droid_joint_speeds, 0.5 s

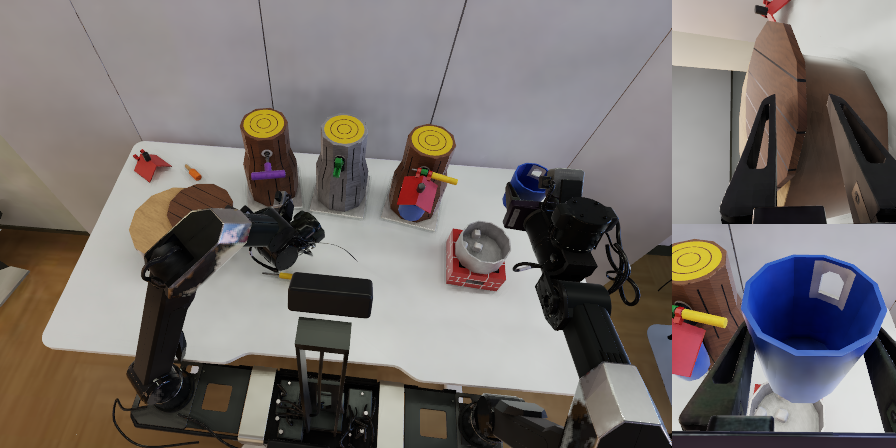R joints 0 72 -59 2 1 -1, 327 -322 306, 97 2 -24, 2 -100 1, 63. L joints -41 118 -70 40 75 -13, 347 245 105, 63 73 -26, 5 -37 -93, 33. Camera -154 -17 865, 55 4 -83, 10 -99 3

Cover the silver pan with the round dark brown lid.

[0.00, 0.00, 0.00, 0.00, 0.00, 0.00, 0.77, 0.03, -0.02, 0.04, -0.11, -0.01, 0.10, 1.00]
